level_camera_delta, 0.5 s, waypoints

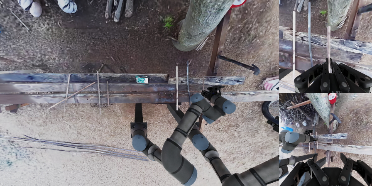R 828 747 -326, -38 87 31, 93 36 12, 88. L 547 1055 -216, -3 99 13, 98 0 18, 10. Camera 1147, 1 98 -21, 100 -1 0

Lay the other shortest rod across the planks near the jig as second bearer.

R500500500500500500501 L272505542494510502490
